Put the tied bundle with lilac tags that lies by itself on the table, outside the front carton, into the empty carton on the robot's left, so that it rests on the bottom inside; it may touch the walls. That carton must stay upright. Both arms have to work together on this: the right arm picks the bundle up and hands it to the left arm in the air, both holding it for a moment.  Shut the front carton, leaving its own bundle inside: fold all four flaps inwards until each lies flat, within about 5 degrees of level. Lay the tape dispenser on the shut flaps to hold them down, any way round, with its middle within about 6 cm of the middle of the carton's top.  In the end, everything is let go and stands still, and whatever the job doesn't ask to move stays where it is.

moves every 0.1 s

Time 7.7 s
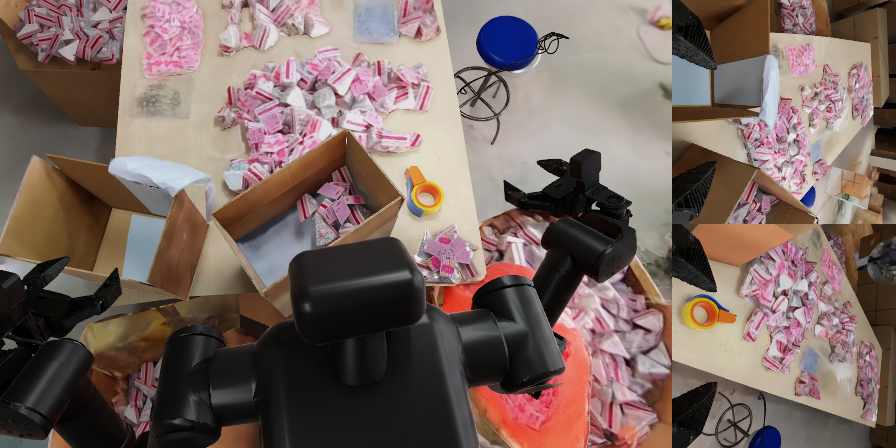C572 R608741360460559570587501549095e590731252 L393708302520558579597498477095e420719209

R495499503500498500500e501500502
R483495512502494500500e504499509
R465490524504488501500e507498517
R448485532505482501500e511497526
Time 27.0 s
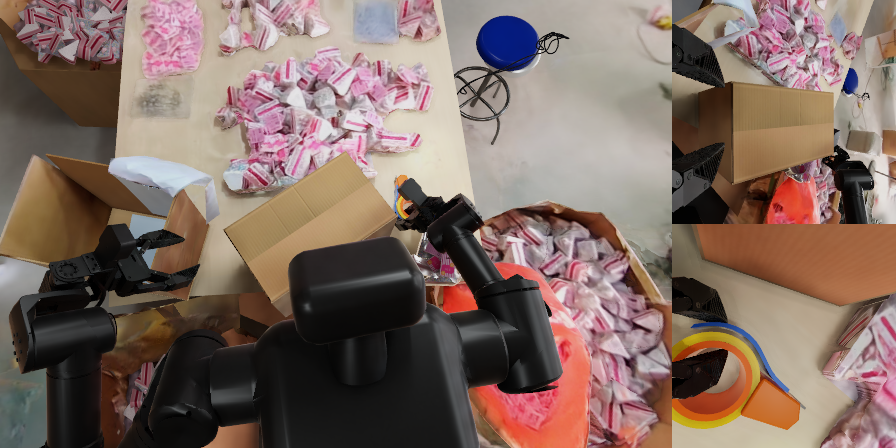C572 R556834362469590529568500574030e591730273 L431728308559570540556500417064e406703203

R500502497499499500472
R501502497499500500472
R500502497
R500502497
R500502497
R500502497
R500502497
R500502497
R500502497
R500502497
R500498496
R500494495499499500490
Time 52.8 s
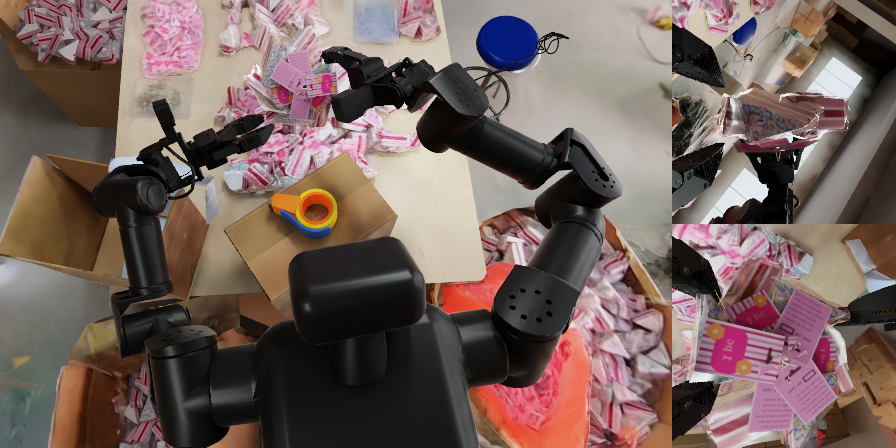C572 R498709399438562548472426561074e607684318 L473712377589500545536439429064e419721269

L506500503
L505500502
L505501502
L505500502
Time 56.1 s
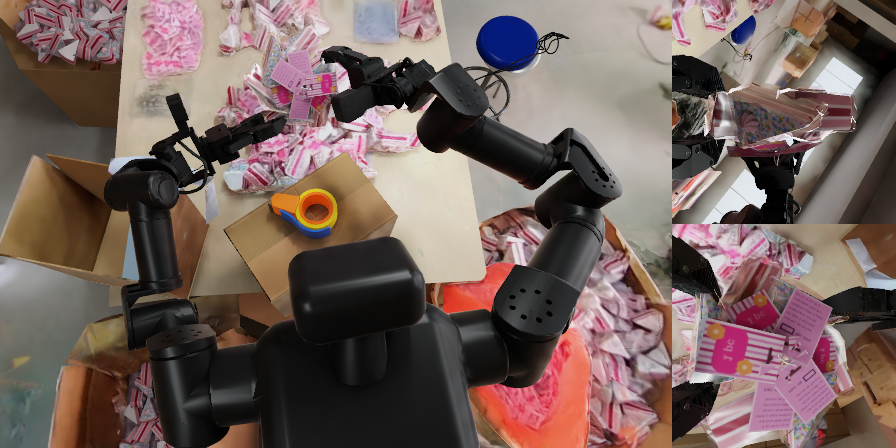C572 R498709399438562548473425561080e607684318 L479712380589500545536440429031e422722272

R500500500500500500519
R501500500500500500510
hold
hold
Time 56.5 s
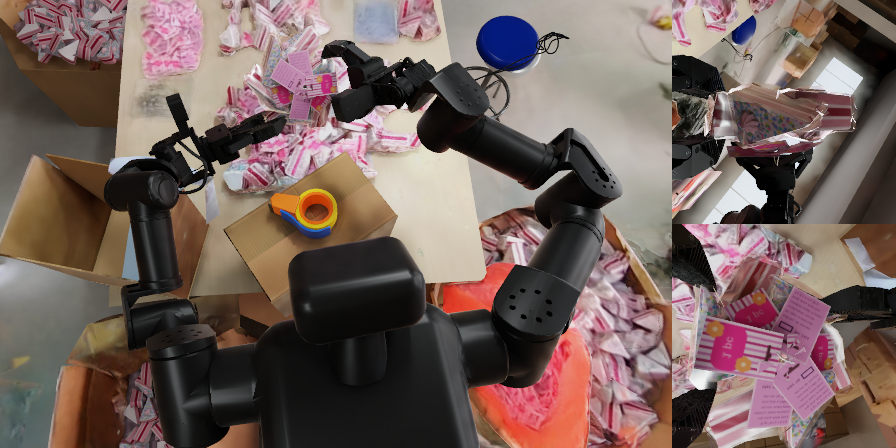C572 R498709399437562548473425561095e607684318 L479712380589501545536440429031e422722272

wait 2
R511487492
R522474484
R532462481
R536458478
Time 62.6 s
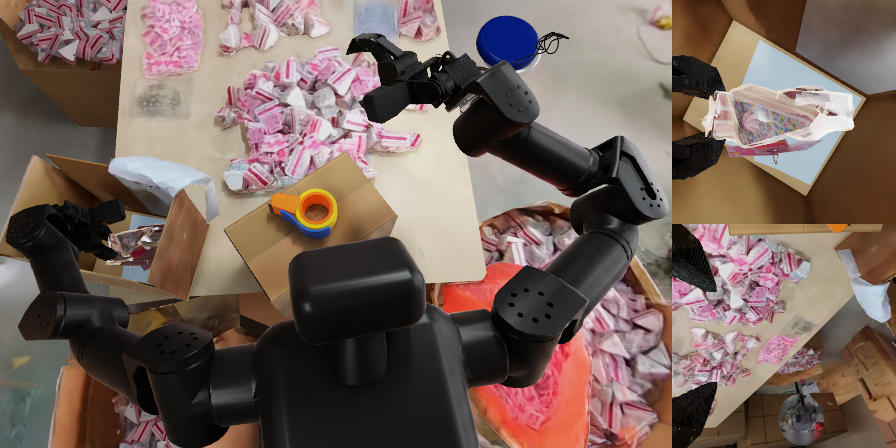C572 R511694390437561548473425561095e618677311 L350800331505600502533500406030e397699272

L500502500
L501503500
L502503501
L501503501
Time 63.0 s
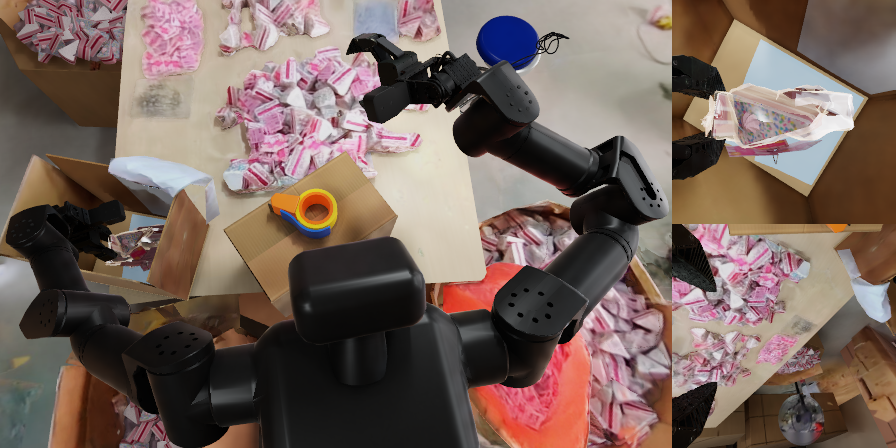C572 R511694390437561548473425561095e618677311 L350801331505600502533500406030e398699273

L501503501
L502502501
L502502501
L502503501
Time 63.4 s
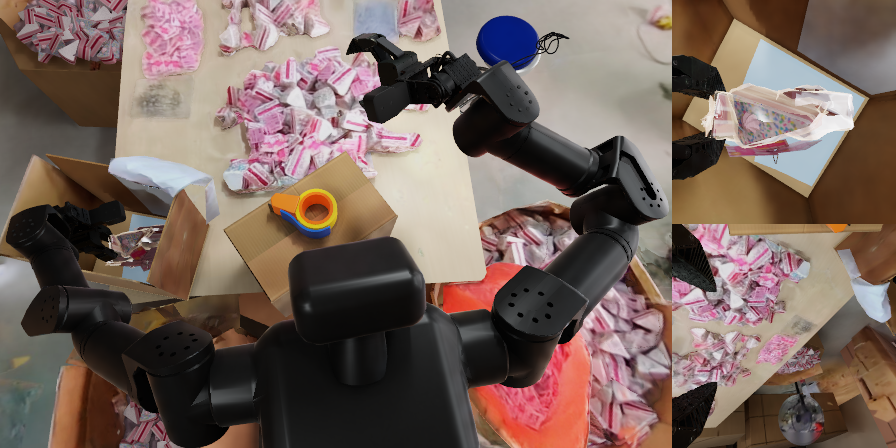C572 R511694390437561548473425561095e618677311 L350801331505600502534500406030e398698275

L502504501
L501503501
L501502501
L501502501
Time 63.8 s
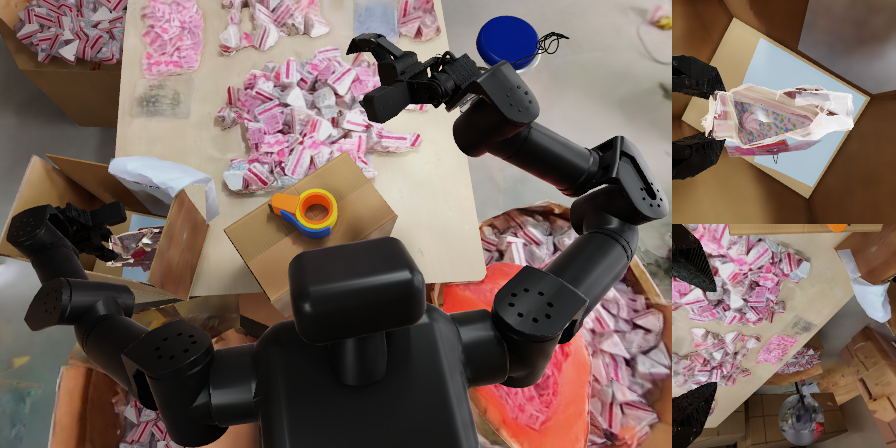C572 R511694390437561548473425561095e618677311 L350803330505600502534500406030e400697278

L502502501
L502502501
L501503501
L502503501
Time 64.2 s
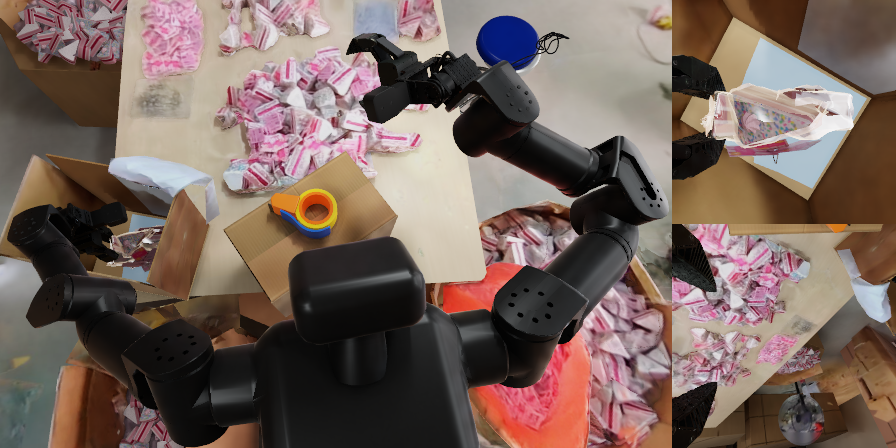C572 R511694390437561548473425561095e618677311 L350803330504600502534500406030e400697279

L502503501
L501503502
L501504501
L501503501
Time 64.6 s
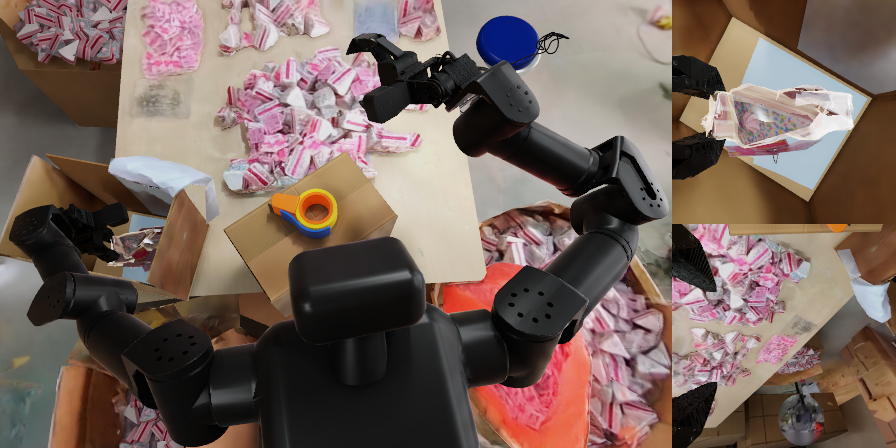C572 R511694390437561548473425561095e618677311 L350804331504600502534501406030e401697279

L501503500
L502502500500500500490
L502502500
L501501500
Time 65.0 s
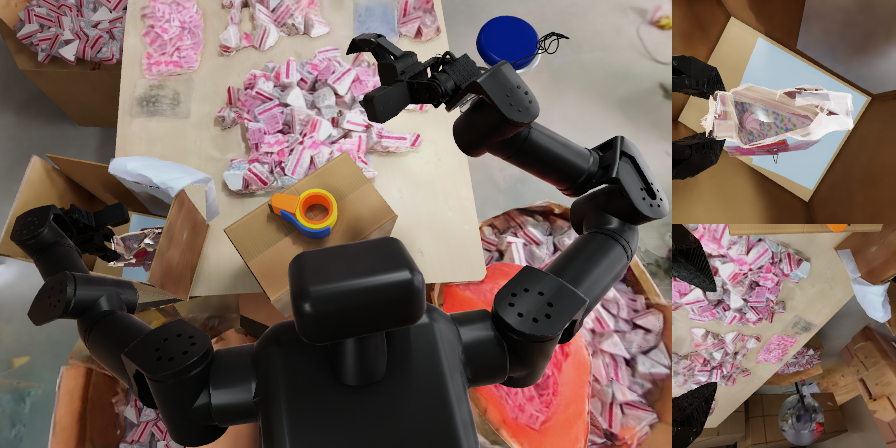C572 R511694390437561548473425561095e618677311 L350804331504600502533501406030e401697280

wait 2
L502501500
L502501500
L503501500
L503500499
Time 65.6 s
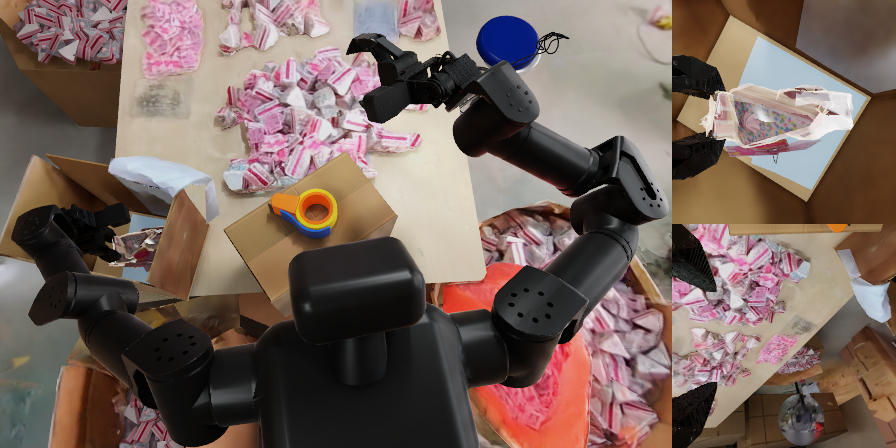C572 R511694390437561548473425561095e618677311 L351805331504600502533501406030e401698279

L504500499
L504500499
L504500500
L503500499e517480540
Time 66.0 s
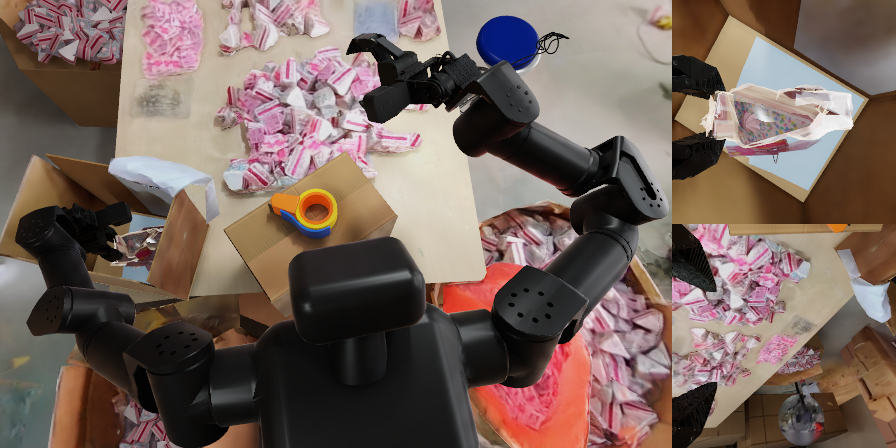C572 R511694390437561548473425561095e618677311 L351804331503600502533501406030e399700274

L503502497e523473558
L500500500500500500490
L500500500500500500490
L498500498
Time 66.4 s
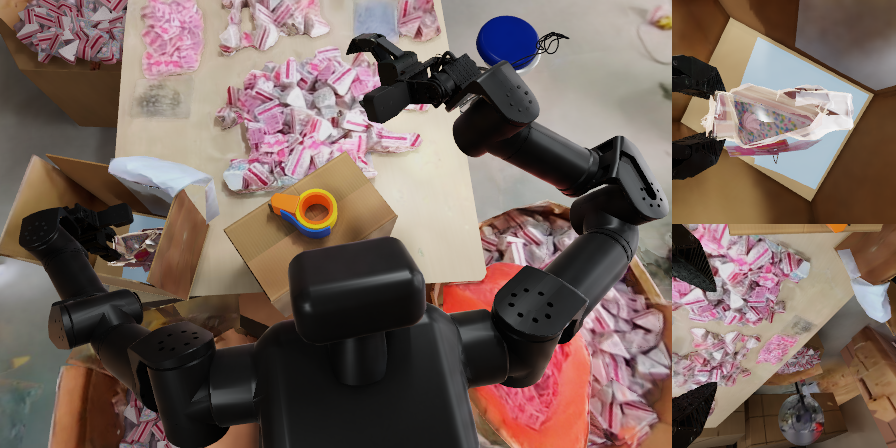C572 R511694390437561548473425561095e618677311 L351804331501600501531501405030e401703273

hold
L500500499500500500536
L499500499500500500536
L499500499499500500531
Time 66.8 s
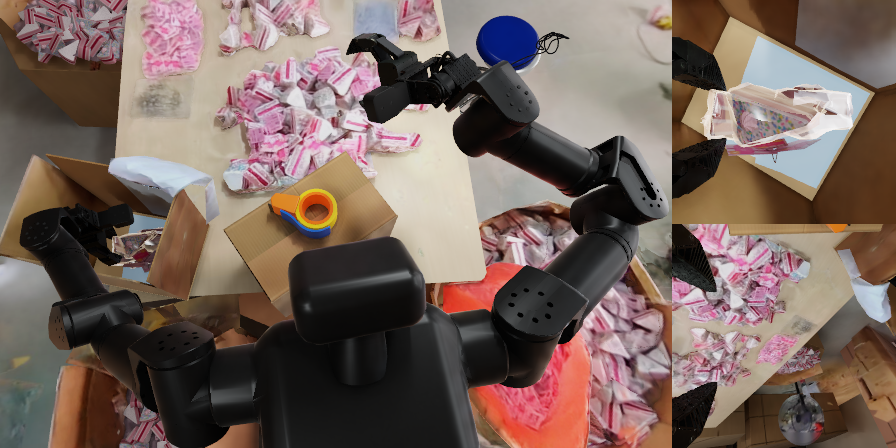C572 R511694390437561548473425561095e618677311 L351804330501600501531500405056e401704273

L499499500500500500515
L500499502501500500505e498500497
hold
L498500497
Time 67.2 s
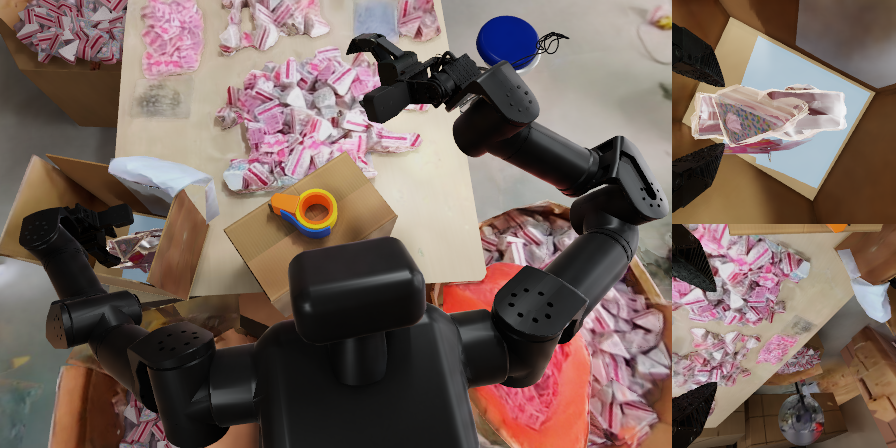C572 R511694390437561548473425561095e618677311 L351804331500600501530501405065e401703272

hold
hold
L500485501
L499471500
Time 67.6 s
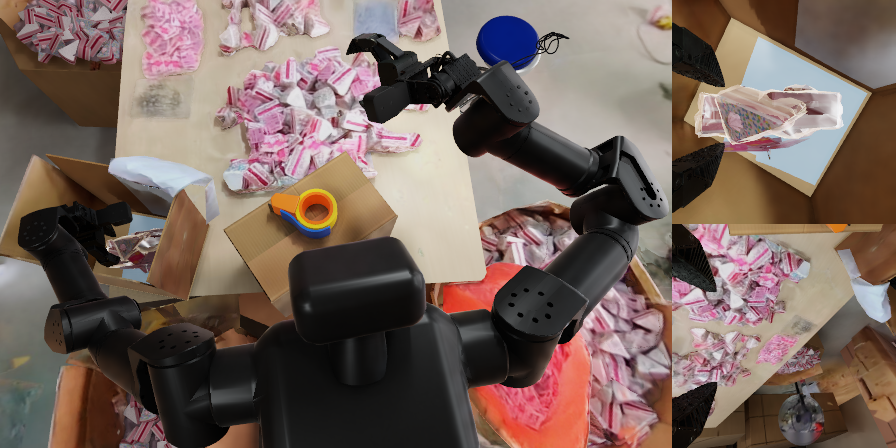C572 R511694390437561548473425561095e618677311 L351800331501600500531500405065e400704269

L495455501
L494447500502500500500
L488444503505498499500
L484445502506497498500
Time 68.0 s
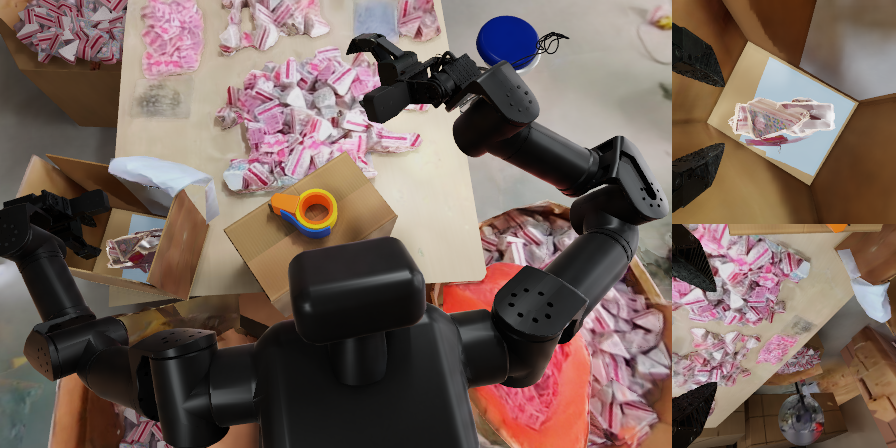C572 R511694390437561548473425561095e618677311 L347779331503600504533503406065e395703260

L479445502508497498500e483480486
L476445503509496498500e483476489
L474446500508496498500
L476446503508496497500
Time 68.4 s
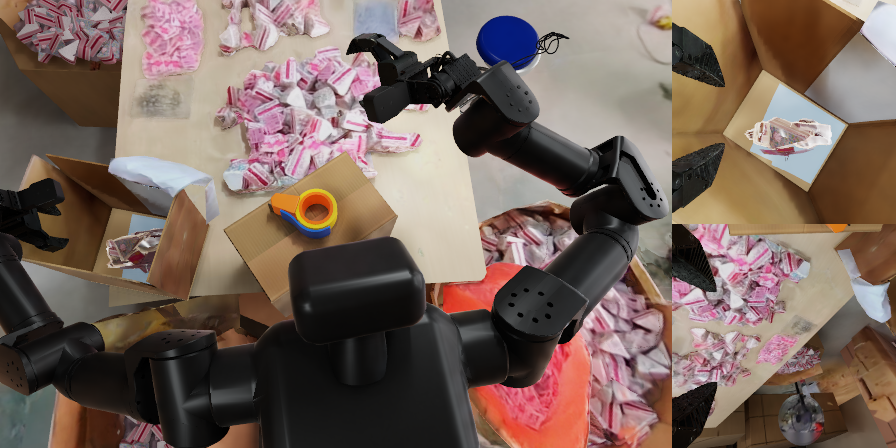C572 R511694390437561548473425561095e618677311 L338757332506598516538513408065e389694257

L474445503509495497500
L475444505510495496500
L485466503506497498500e492478503
L496488502e496490499
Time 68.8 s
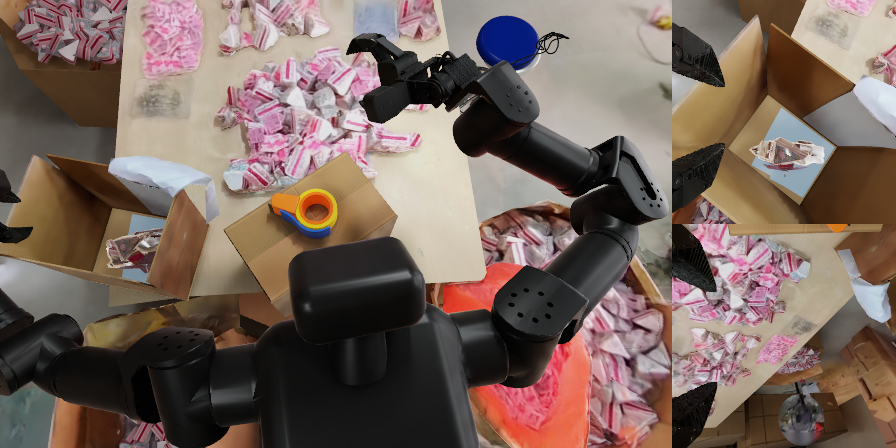C572 R511694390437561548473425561095e618677311 L330740333508596527544521413065e386685259

L502502499
L502502500
L502501501
L502501501
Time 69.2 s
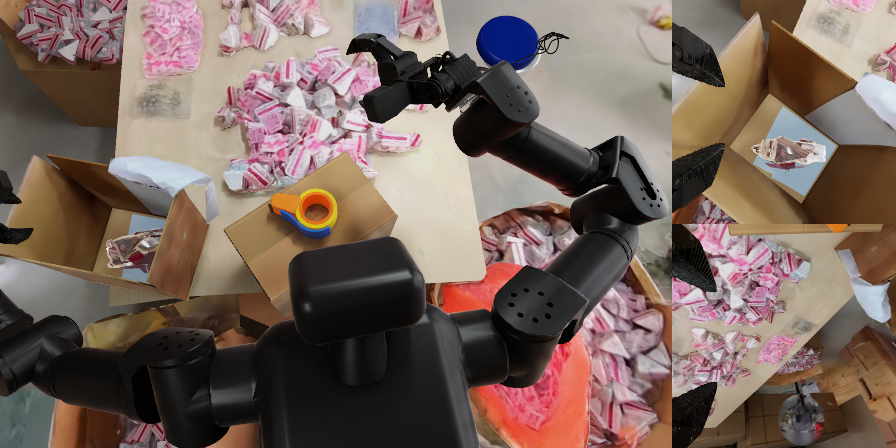C572 R511694390437561548473425561095e618677311 L330740333508596526544520412065e386685258

L502500501
hold
hold
hold
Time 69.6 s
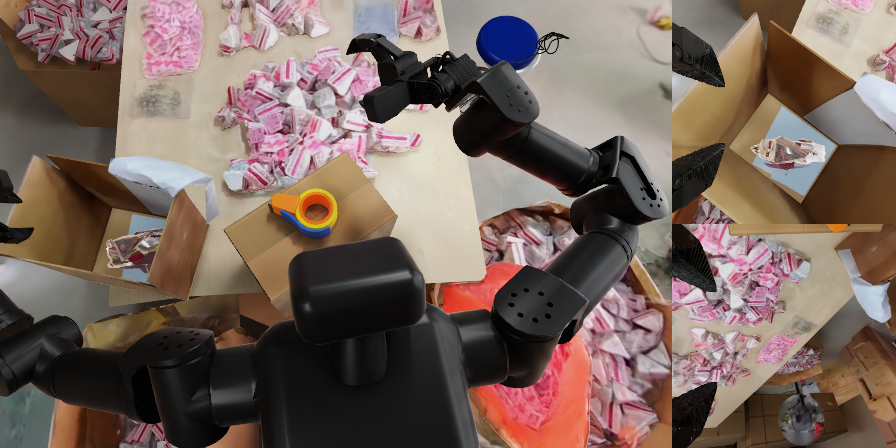C572 R511694390437561548473425561095e618677311 L330740333508596526543520412065e386685258

hold
hold
hold
hold
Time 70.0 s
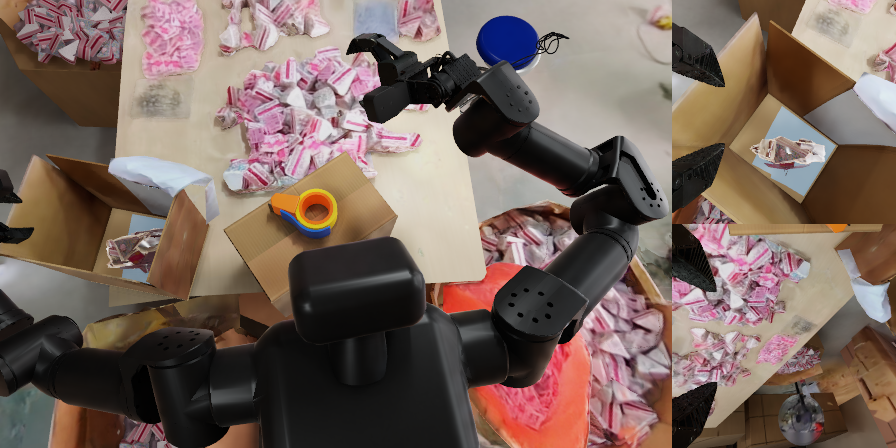C572 R511694390437561548473425561095e618677311 L330740333508596526543520412065e386685258

hold
hold
hold
hold
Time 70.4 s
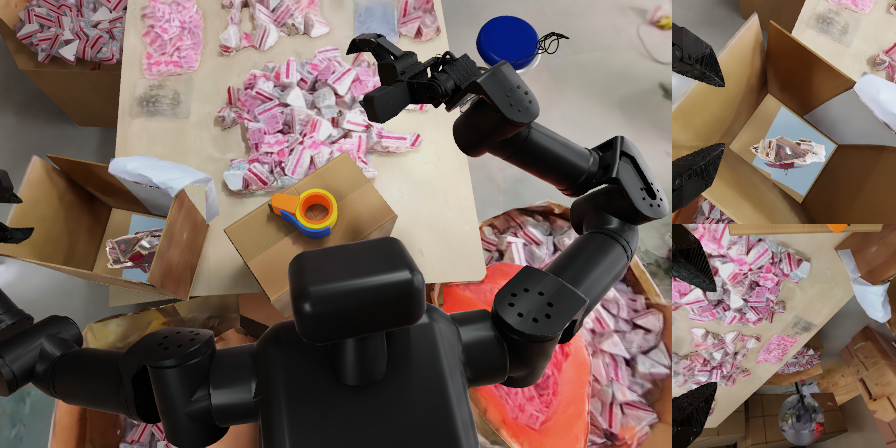C572 R511694390437561548473425561095e618677311 L330740333508596526543520412065e386685258

hold
hold
hold
hold
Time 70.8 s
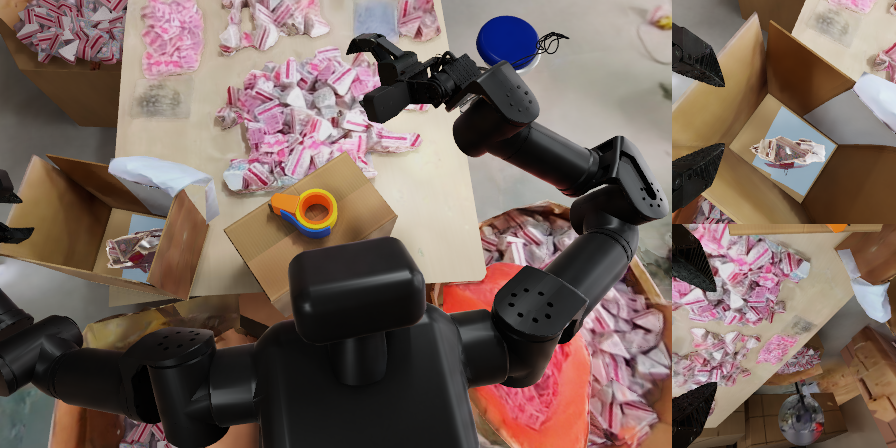C572 R511694390437561548473425561095e618677311 L330740333508596526543520412065e386685258

done
